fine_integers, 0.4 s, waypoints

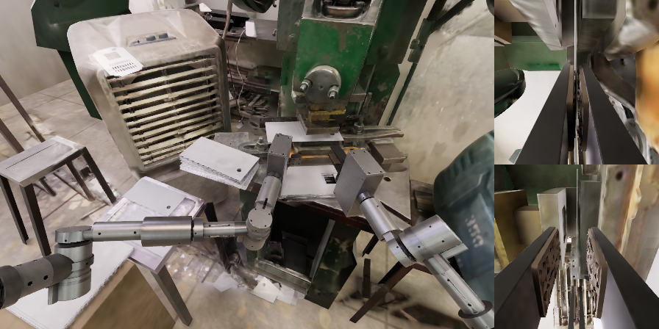R 591 -251 127, 99 13 -1, -1 0 -100, 18. L 653 -123 125, 95 -32 -1, -1 1 -100, 1. Base. Head 0 42. Camera 82 -2 544, 74 0 -67, -1 -100 0
59103,-25116,12746,-12678,11209,-11085,1805,65256,-12337,12537,-10387,14511,-14370,141,0,0,0,2,7318

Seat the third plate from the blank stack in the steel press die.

58504,-25130,12758,-12676,11209,-11085,1758,65796,-12325,12502,-10382,14513,-14383,0,-1,1,-1,-2,7300
